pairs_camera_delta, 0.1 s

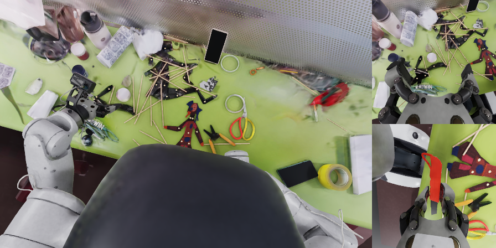R 55 184 894, -43 19 88, -3 -98 20, 26. L -291 -103 784, 37 -57 73, 88 48 -7, 121. Camera 960, 0 -19 -98

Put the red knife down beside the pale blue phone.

R: position x=+16 y=-8 z=-31 rotation rx=+1.1 ry=+0.3 rz=+0.0 grip=-26
